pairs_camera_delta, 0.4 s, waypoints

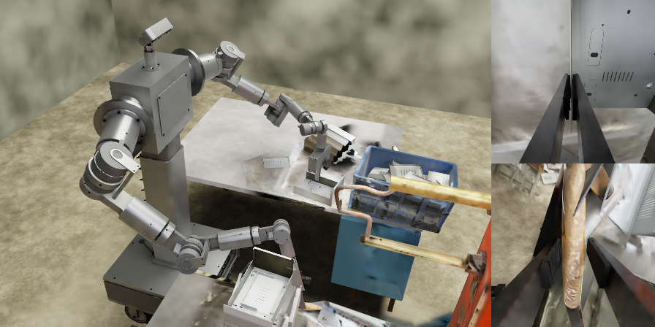R 206 512 1691, 27 95 14, -1 15 -99, 31. L 361 71 2321, 0 83 56, -53 48 -70, 2. Camera 1404, 0 -83 -56

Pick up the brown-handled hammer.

R: position x=+0 y=+1 z=+0 rotation rx=+0.1 ry=+0.2 rz=+0.0 grip=-31 | L: position x=+0 y=+1 z=+1 rotation rx=+0.1 ry=-0.2 rz=+0.2 grip=+32
